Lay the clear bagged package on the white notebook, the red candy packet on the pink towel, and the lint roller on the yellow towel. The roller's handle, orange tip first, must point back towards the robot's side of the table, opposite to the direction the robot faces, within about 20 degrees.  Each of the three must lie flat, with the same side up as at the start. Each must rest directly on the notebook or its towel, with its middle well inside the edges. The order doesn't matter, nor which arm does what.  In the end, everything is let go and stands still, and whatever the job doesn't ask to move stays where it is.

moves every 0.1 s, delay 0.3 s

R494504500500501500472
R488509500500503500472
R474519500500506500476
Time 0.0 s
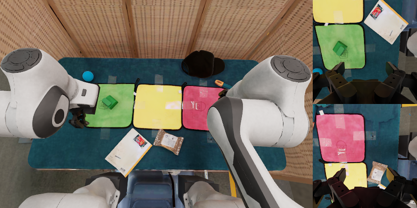C570 R561641287499600500494500400085e557557168 L435641290497600500495500400085e433558172

R461529500500509500484
R446540498499512500493
R437548497498514500500
R431553495498516501500
R429555493498517501500
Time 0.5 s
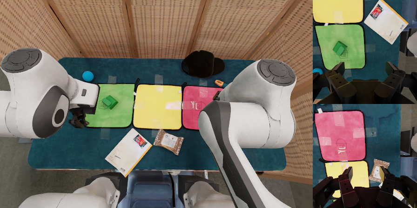C570 R554645288500600502489502401057e556557169 L435641290497600500495500400085e433558172

R429556491498518501500
R430555489498518500500
R430555487498518501500
R430555486497518501500
R430556483497518501500
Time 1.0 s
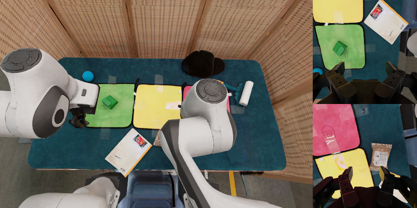C570 R529662286500600502471502404057e554554176 L435641290497600500495500400085e433558172

R430558482497518501500
R429558480496518502500
R428558480496518502500
R436554483495517502500
R442550486495515502500
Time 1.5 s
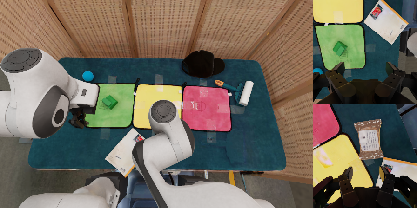C570 R504680279502600504451504413057e549551192 L435641290497600500495500400085e433558172

R454541490495513503500
R463534494495511503500
R476523497495507503500
R485514500496505502500
R493508503497503502500
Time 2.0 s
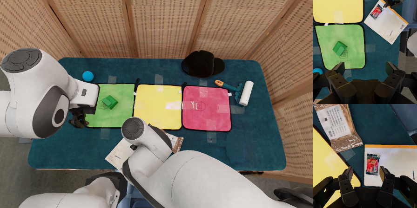C570 R484696272502600504437504422057e543551215 L435641290497600500495500400085e433558172

R497505504
R499504503
R499505502
R499505502
R499505502
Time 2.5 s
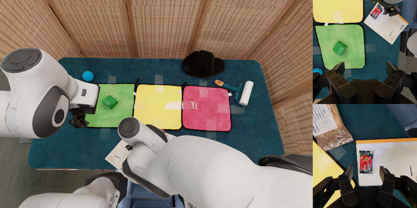C570 R480700271500600501434501425057e543553224 L435641290497600500495500400085e433558172

R499505502
R499505502
R499504502
R499503501
R499502501
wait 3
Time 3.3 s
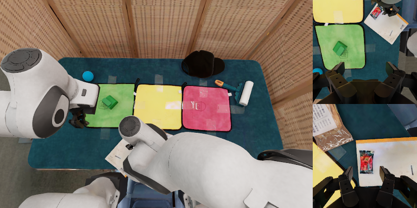C570 R480701272500600500433500426057e543553226 L435641290497600500495500400085e433558172

hold
R499505500
R498512500
R497519500500501500500
R496524498
R495525497
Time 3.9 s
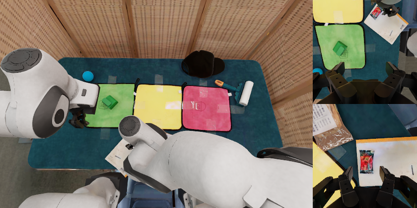C570 R480701272500600500433500426057e543554227 L435641290497600500495500400085e433558172

R494521496
R494517497
R494515498e485507508
R494514498e482507504
R494513498
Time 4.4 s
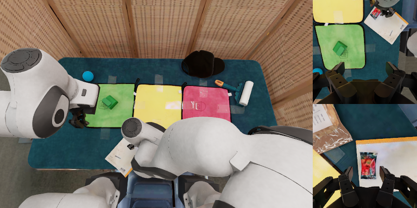C570 R480709272500600500433500426057e542557236 L435641290497600500495500400085e433558172

R494512497
R494510498
R495508500
R495506500e489503499
R495504501e490502498
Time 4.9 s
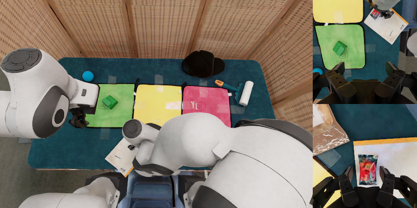C570 R480714272500600500433500426057e538560239 L435641290497600500495500400085e433558172

R495504501
R496503501500502500460
R496502501499502500460
R497502501499502500460
R497502500499501500460
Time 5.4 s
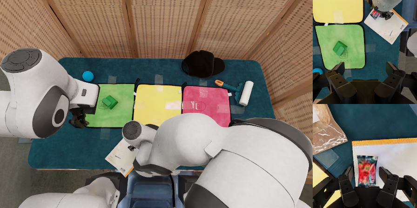C570 R480716272500600500433500425055e535561240 L435641290497600500495500400085e433558172

R497502499499501500460
R497502499499501500460
R497502499499501500460
R497502499
R497502499
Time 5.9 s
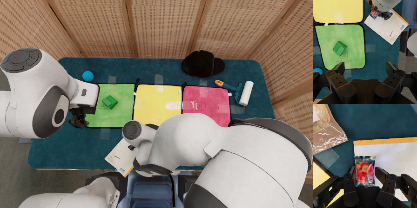C570 R480716272500600501433501426042e535561240 L435641290497600500495500400085e433558172

R497502499
R497502499
R497502499
R497502499
R497501499
R497501499
R500500500500500500490
hold
R500499500
R500498499
R500497499
R500496499
R500495498
R501494498
R501494498
R501494498
R501494498
R501494498
R501494498
R501494498
R501494498
R501494498
R501494498
R501494498
R501487498
R501480497
R503463498
R506448498
R528444509
R551447519502498498490
R573461528502498498490
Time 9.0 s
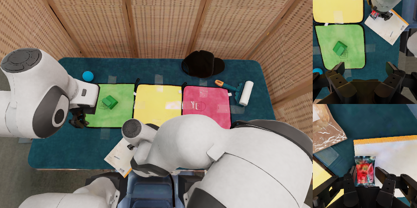C570 R478713272499600499432498427042e537559237 L435641290497600500495500400085e433558172

R584473531502498498490
R586484531
R584490530
R580492530500498499460
R577493531500498500462
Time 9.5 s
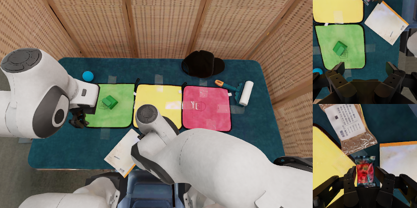C570 R496699283499600500432500427041e545552224 L435641290497600500495500400085e433558172

R575493531500498500462
R574492532500498500462
R572492534
R570493537
R570496539499497500490
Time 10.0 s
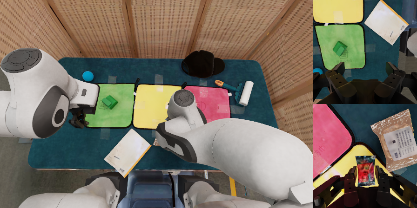C570 R527699297500600501432501427038e552552224 L435641290497600500495500400085e433558172

R569499540498497501490
R568507541498497501490
R566515541498497501490
R554528535498497501490
R542538530498497501490
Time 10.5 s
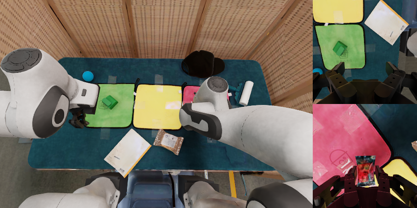C570 R556697311501600502432502427038e559553229 L435641290497600500495500400085e433558172

R522540522499496501490
R508537517500496501490
R499527512500497500490
R496517510
R496506509
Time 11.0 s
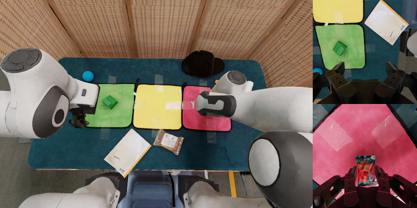C570 R576708320500600500432500427038e566559243 L435641290497600500495500400085e433558172

R496499509
R496496508
R496497507
R496497506502499500519
R496497506502499500519
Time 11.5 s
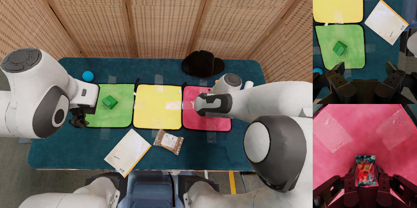C570 R576715321500600499433499426038e567564250 L435641290497600500495500400085e433558172

R496497506501499500519
R496497505501499500512
R496496506501499500505
R496495506
R496495506
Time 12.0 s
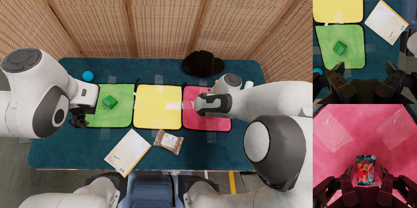C570 R576715321500600499433500426055e567564250 L435641290497600500495500400085e433558172

R496495506
R496495505
R496496505
R496496505
R496496504
R496496504
R496497503
R496497503
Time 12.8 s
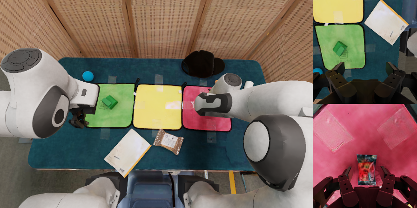C570 R576715322500600500433500426057e567564250 L435641290497600500495500400085e433558172

R495497503
R496497503
R496497503
R496497503
R496497503
R496497503
R496497503
R497497502
R499498501
R500498499
R501498499
R501498499
R501498499
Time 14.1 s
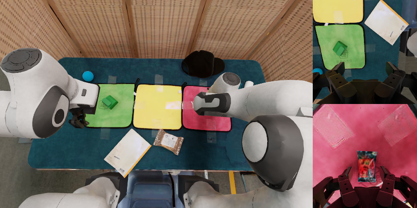C570 R575714323500600500434500425057e567564250 L435641290497600500495500400085e433558172

R500498499
R500499499
R500499498
R500499498
R500499498
R500499498
R500499499
R500499499
R500499499
R500492498 L506504500
R499486498 L512509500501501500500
R501471500500498500500 L527519500502503500500
R503458500500496500500 L541528499504504499500
R517448508500493501500 L557539497505504498500
R529443516500491501500 L567546495506504498500
R546452526499490501500 L572551492506505498500
